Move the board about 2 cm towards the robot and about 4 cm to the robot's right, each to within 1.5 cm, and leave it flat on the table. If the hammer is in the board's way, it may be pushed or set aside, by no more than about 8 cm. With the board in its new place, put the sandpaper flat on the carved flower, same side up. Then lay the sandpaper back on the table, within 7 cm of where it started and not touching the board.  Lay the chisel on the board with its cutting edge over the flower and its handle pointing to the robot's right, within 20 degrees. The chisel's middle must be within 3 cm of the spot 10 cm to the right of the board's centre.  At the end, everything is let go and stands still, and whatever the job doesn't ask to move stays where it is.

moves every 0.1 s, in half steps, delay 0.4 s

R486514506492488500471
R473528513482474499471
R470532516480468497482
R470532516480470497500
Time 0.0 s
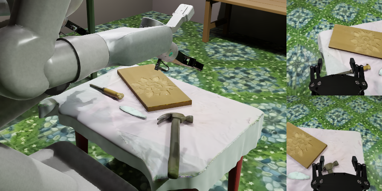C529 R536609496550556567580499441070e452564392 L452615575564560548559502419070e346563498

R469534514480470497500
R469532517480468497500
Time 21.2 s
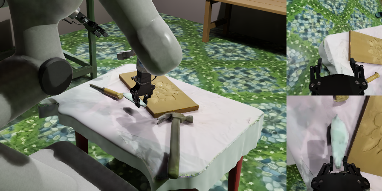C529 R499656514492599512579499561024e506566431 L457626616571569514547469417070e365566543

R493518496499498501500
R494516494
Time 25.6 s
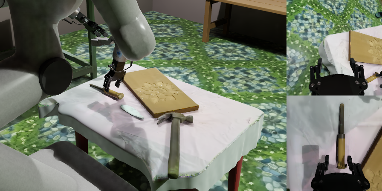C529 R471656547475594522567501574047e492567458 L457626616571569514547469417070e365566543

R497502514
R500502511
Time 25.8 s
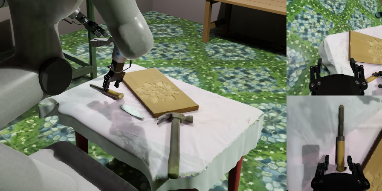C529 R469656548474594522567501574047e492566460 L457626616571569514547469417070e365566543

R503498508
R504496507
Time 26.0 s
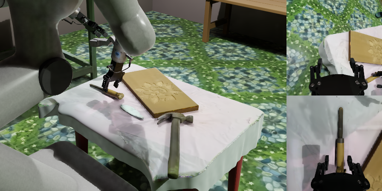C529 R470657549474594522567501574047e492565462 L457626616571569514547469417070e365566543

R503496506
R504496504
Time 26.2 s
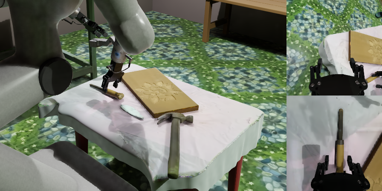C529 R469657550474594522567501575047e492565463 L457626616571569514547469417070e365566543

R503498503
R503498503
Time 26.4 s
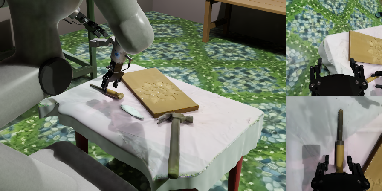C529 R469658550474594522567501575047e491565463 L457626616571569514547469417070e365566543

hold
hold
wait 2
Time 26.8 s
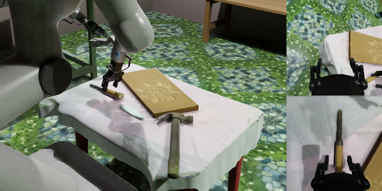C529 R469657551475594522567501574047e491564463 L457626616571569514547469417070e365566543

R504510501
R508520503
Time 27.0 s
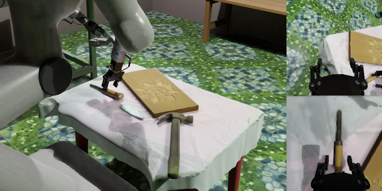C529 R469657551475594522567500574047e491564463 L457626616571569514547469417070e365566543

R506518503
R501514501
R499514501
R499514499
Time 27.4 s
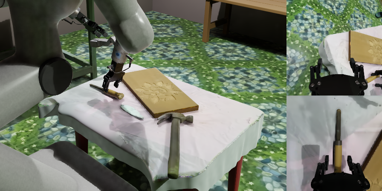C529 R471659551475594522567500574047e491564464 L457626616571569514547469417070e365566543

R497514500
R497514500
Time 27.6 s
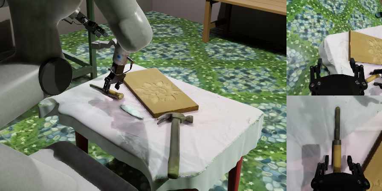C529 R471660551475594522567500574047e490564465 L457626616571569514547469417070e365566543

R497510500e506494506
R497504500e508494503
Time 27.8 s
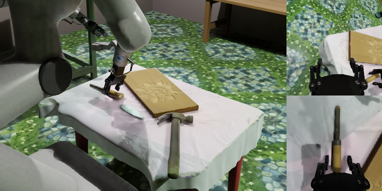C529 R471662551475594522567500574047e489564466 L457626616571569514547469417070e365566543

R504502499
R504502496
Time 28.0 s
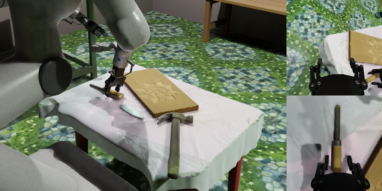C529 R471663551475594522567500574047e489563467 L457626616571569514547469417070e365566543

R503502497
hold
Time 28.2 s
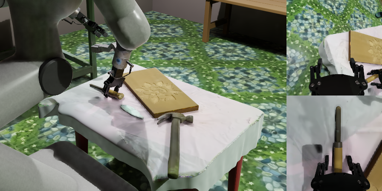C529 R470664552474594523567500574047e489563467 L457626616571569514547469417070e365566543

hold
hold
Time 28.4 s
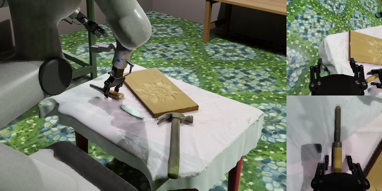C529 R470664551474594523567500574047e490563467 L457626616571569514547469417070e365566543

hold
R500500500501500501460
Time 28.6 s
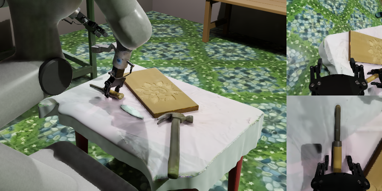C529 R471664551475594522567500574047e490563467 L457626616571569514547469417070e365566543

R500500500501500501460
R500500500500500500466
R500500500500500500480
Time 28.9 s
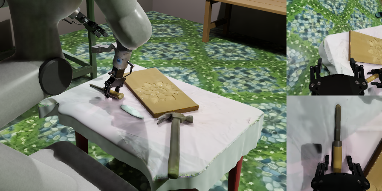C529 R471664551475594522567500574047e490563467 L457626616571569514547469417070e365566543

R500500500500500500480
R500500500500500500480
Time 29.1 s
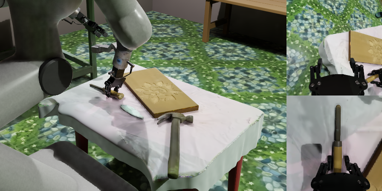C529 R471664551474594523567500574021e490563467 L457626616571569514547469417070e365566543

R500486500
R500470500
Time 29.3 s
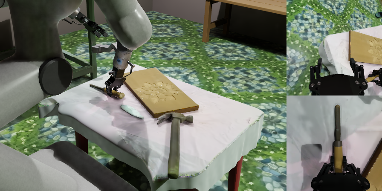C529 R471664551474594523567500574021e490563467 L457626616571569514547469417070e365566543

R500446500
R499428499
R500454500
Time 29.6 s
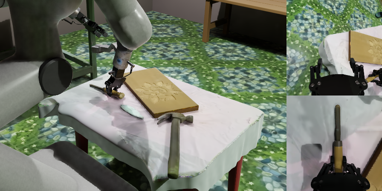C529 R471663551475594523567500574021e491563466 L457626616571569514547469417070e365566543

R503484503
hold
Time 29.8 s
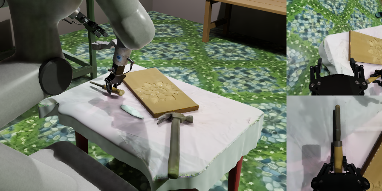C529 R471658551474594522567501574021e493563464 L457626616571569514547469417070e365566543

hold
hold
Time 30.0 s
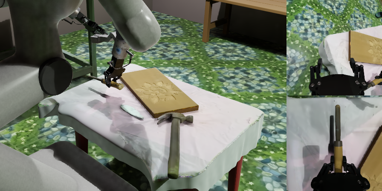C529 R470652551474594523567500574021e495563462 L457626616571569514547469417070e365566543

hold
R531500491501502499490
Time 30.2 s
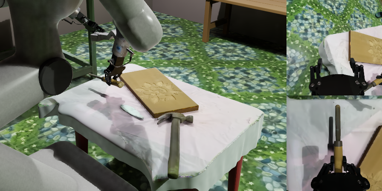C529 R470652551474594523567500574021e496563462 L457626616571569514547469417070e365566543

R558500482501504499490
R574500477501508499490
R547498487
R547498487501504499490
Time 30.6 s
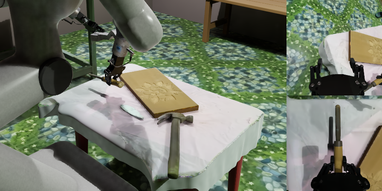C529 R472652551475594523567500574021e497563461 L457626616571569514547469417070e365566543

R555496484503504500490
R572498479501506499490
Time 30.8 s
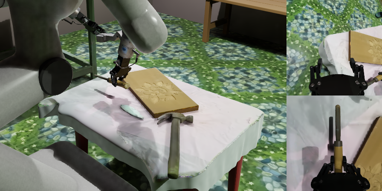C529 R480652548476594524569499573021e500563458 L457626616571569514547469417070e365566543

R548498486
R547498487501504499490
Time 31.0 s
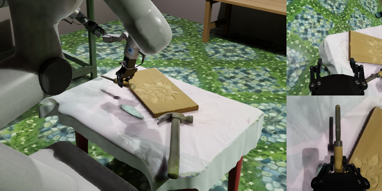C529 R484652547477594525569498572021e503563456 L457626616571569514547469417070e365566543

R558496484503506500490
R572498479503508497490
